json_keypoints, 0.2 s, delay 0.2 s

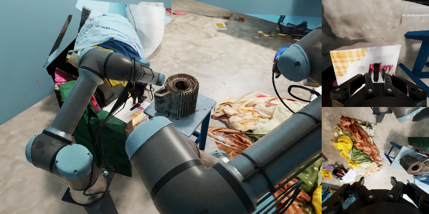R 369 -370 416, 47 -1 -88, 3 100 0, 88. L 701 350 -223, -32 15 -94, -43 -90 0, 37. Camera -310 -88 901, 66 17 -73, 25 -97 0
{"right": {"points": [313.4, -367.9, 522.3, 368.0, -423.3, 416.3, 370.9, -315.8, 416.2]}, "left": {"points": [739.5, 332.3, -111.2, 689.3, 324.8, -223.5, 713.4, 376.0, -223.5]}}

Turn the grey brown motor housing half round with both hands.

{"right": {"points": [330.0, -340.5, 504.7, 392.9, -380.1, 398.7, 378.2, -284.0, 398.6]}, "left": {"points": [736.2, 335.9, -20.9, 690.7, 320.8, -134.3, 705.9, 374.2, -134.0]}}
